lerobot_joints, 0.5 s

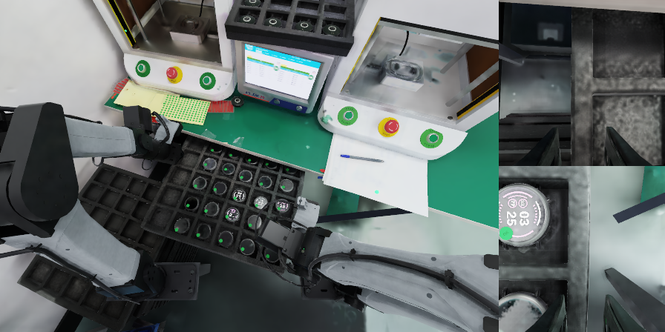R joints 63 77 15 -24 23 79, 125 -132 -31, 38 -12 -92, -29 -96 1, 27. L joints 8 110 50 -7 12 21, 376 248 -29, 40 -15 -90, -28 -96 4, 31. Camera 52 2 569, 42 0 -91, 0 -100 0
{"right_j1.pos": 62.6, "right_j2.pos": 76.6, "right_j3.pos": 14.9, "right_j4.pos": -23.9, "right_j5.pos": 23.2, "right_j6.pos": 78.6, "right_grip.pos": 28, "left_j1.pos": 7.8, "left_j2.pos": 110.1, "left_j3.pos": 49.8, "left_j4.pos": -7.3, "left_j5.pos": 12.2, "left_j6.pos": 21.2, "left_grip.pos": 32}

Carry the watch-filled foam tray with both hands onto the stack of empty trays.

{"right_j1.pos": 62.8, "right_j2.pos": 83.0, "right_j3.pos": 14.7, "right_j4.pos": -16.6, "right_j5.pos": 22.9, "right_j6.pos": 77.9, "right_grip.pos": 27, "left_j1.pos": 7.8, "left_j2.pos": 112.9, "left_j3.pos": 49.7, "left_j4.pos": -4.7, "left_j5.pos": 12.2, "left_j6.pos": 21.1, "left_grip.pos": 32}
